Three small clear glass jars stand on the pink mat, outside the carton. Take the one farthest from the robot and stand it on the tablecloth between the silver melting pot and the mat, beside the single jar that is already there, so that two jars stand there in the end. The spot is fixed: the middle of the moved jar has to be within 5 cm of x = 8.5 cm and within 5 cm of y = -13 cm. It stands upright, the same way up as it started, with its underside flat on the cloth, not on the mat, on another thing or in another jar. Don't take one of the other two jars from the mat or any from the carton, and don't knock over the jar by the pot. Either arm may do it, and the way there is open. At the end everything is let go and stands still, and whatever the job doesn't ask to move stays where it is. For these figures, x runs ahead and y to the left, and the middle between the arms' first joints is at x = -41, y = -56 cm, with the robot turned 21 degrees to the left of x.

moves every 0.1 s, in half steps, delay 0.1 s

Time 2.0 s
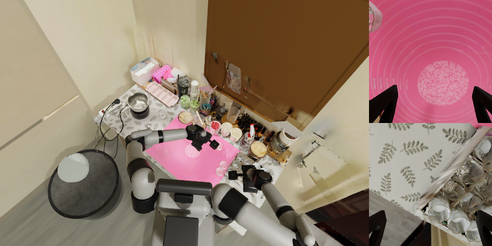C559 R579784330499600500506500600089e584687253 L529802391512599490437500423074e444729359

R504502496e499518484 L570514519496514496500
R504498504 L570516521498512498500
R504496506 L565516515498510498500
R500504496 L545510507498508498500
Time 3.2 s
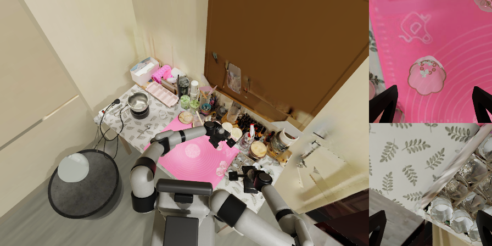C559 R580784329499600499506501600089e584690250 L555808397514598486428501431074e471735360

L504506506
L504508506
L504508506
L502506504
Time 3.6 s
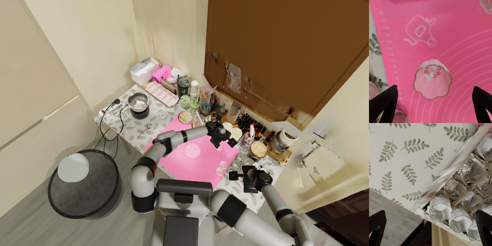C559 R580784330499600500506500600089e584690250 L557809398514598486428501431074e473736360

L498504504
L496504502
L494504504
L492504505
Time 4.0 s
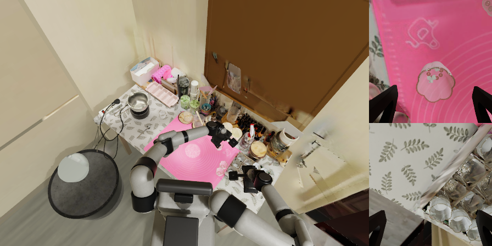C559 R579784329499600499506501600089e584690250 L558809398514598486428501431074e475736360

L492504505
L494504502
L496502502
L496502502
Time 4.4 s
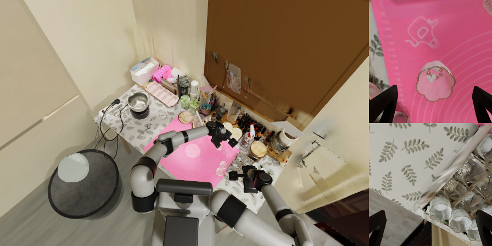C559 R579784329499600499506501600089e584690250 L558809398514598486428500431074e475736360

hold
hold
L498522500
L496538502
L496544502
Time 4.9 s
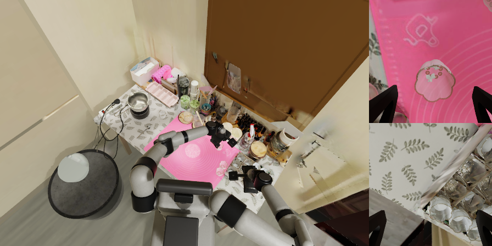C559 R579784329499600499506501600089e584690250 L556812399513598486428499431074e475737359

L504532504
L510522503
L508516501
L506514502
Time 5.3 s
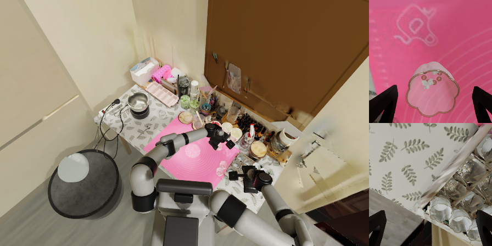C559 R579784329499600499506501600089e584690250 L555819399513598485428499431074e477739358

L506508504
L506506502
L508506501
L506510504
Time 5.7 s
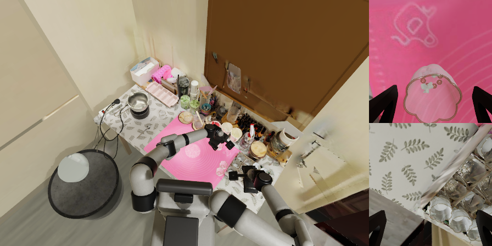C559 R579784329499600499506501600089e584690250 L555821399513598485428499431074e478740358

L504510504
L504508504
L506504502
L508500501
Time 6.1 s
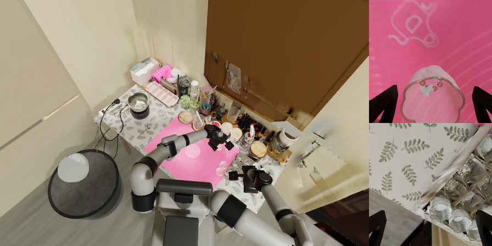C559 R579784329499600499506501600089e584690250 L555823400513598485428499431074e478741358

L508498501
L508498501
L506498504
L506498504
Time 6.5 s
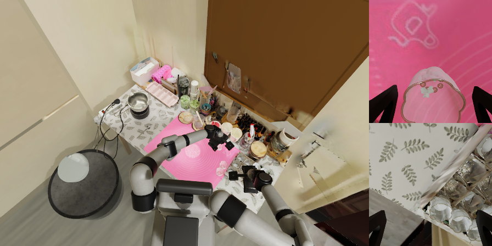C559 R579784329499600499506501600089e584690250 L555823399513598485428499431074e479741358

L504498502
hold
hold
hold
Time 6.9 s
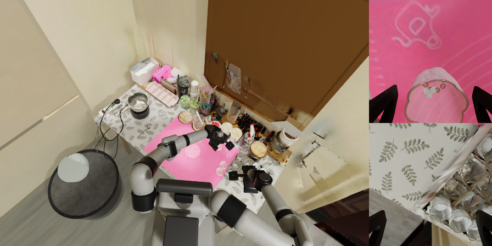C559 R579784329499600499506501600089e584690250 L556823400514598486428500431074e479741358

L500500500500498498460
L500500500502498498460
L500500498500500500471
L496504498500500502490
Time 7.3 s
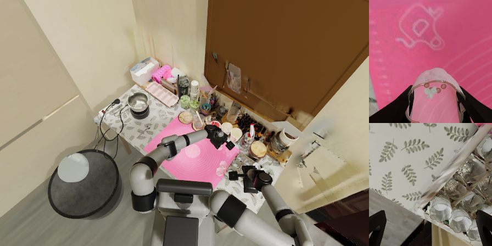C559 R579784329499600499506501600089e584690250 L557822400515598487428502431042e478741358

L498502498500500500491
L498502498498500500491
L496480498
L500456498
L486424501
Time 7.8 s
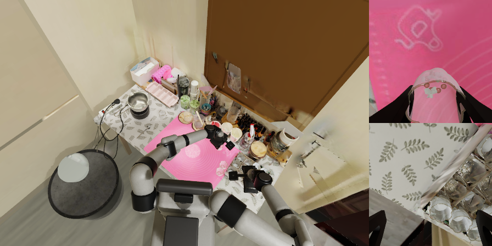C559 R579784329499600499506501600089e584690250 L556821399515598486428501431042e477740358

L478402504
L450404506
L428416508
L412426505
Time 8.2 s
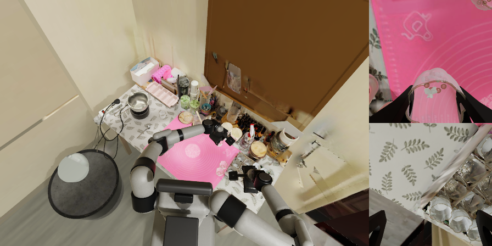C559 R579784329499600499506501600089e584690250 L552803398516598485427502431042e466734361

L412426507
L446454504
L478482506
L502492502
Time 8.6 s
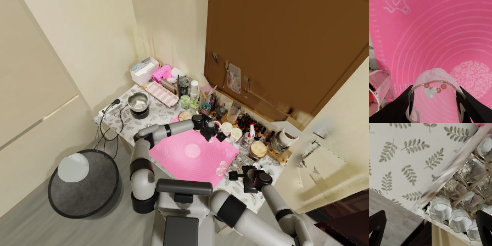C559 R579784329499600499506501600089e584690250 L539793399514598486428501431042e453727362

L502494500
L504494498
L504494500
L502496500
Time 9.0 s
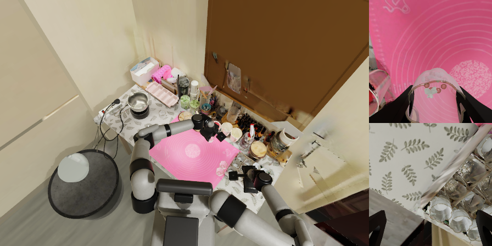C559 R579784329499600499506501600089e584690250 L539793399514598486428500431042e453727362

hold
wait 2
L486502523500490500490e496500500
L444512583502466498490e482506499
L377526652502434496490e466510497
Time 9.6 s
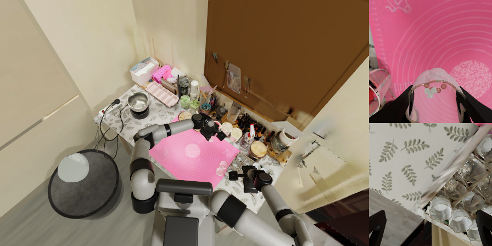C559 R579784329499600499506501600089e584690250 L538792401516598486431501428042e452727362

L294548694502408496490e445516492
L341544623500438500490e459512493
L313552605498434502490e459514491
L277554601500422498490e461518491
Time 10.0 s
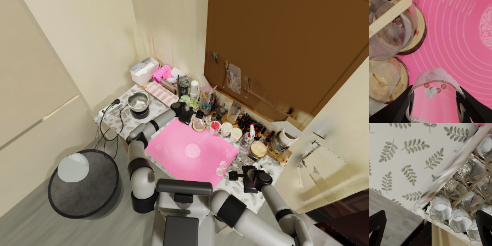C559 R579784329499600499506501600089e584690250 L505798432522598496475501403042e443729361

L209564597500404504490e449514486
L286554540497440510490e459508487
L356546505494460506490e473510490
L428522508500476498490e492508497
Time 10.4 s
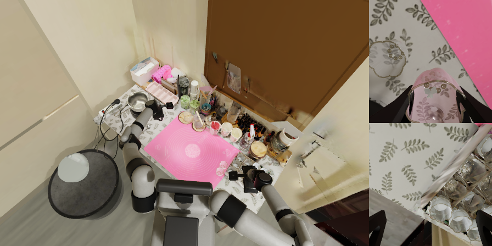C559 R579784329499600499506501600089e584690250 L460809445519598504526499403042e436731359

L445508512504484502490e492500499
L466506503502494504490
L494500502
hold
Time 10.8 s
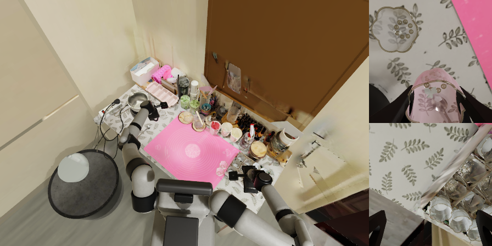C559 R579784329499600499506501600089e584690250 L452810447519598506534499406042e435731358

hold
hold
L500522502
L500538502
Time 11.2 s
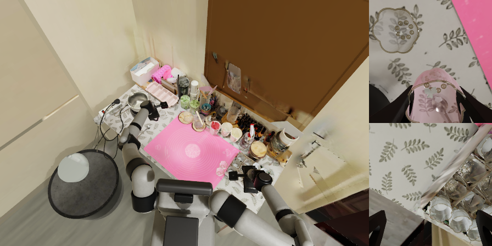C559 R579784329499600499506501600089e584690250 L453810447519598507534500406042e436732359

L500546500
L494542498
L496530500502500502490
L498520502
